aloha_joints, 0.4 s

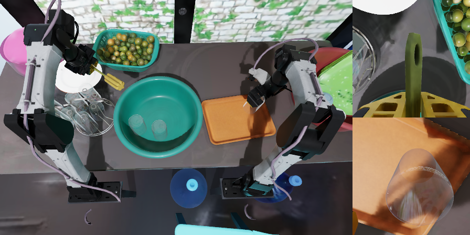R joints -14 108 95 -75 -3 -46, 355 -388 129, 4 5 -100, 54 -84 -2, 93. L joints 0 117 128 -82 5 -56, 448 295 233, 33 -7 -94, 77 -56 31, 9. Camera -24 -17 823, 39 -1 -92, -3 -100 0
[-0.004, 2.037, 2.230, -1.426, 0.081, -0.983, 0.09, -0.238, 1.892, 1.651, -1.303, -0.050, -0.802, 0.99]

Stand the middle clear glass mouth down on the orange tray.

[-0.004, 2.037, 2.230, -1.426, 0.081, -0.983, 0.00, -0.061, 1.757, 1.615, -1.351, -0.058, -0.605, 1.00]
